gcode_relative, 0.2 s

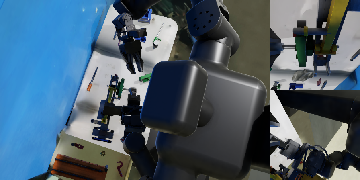R 208 -171 159, -53 74 -40, 66 66 35, 27. L 201 -98 32, 25 -68 -69, 9 -70 71, 15. Camera 124 99 1150, 6 -18 -98, -95 -32 0

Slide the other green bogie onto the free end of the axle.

T1 G91 G1 X0.0 Y0.0 Z0.0 A0.0 B0.0 C0.0 S28.0
T2 G91 G1 X4.6 Y0.5 Z0.1 A0.1 B-0.1 C-0.1 S0.0
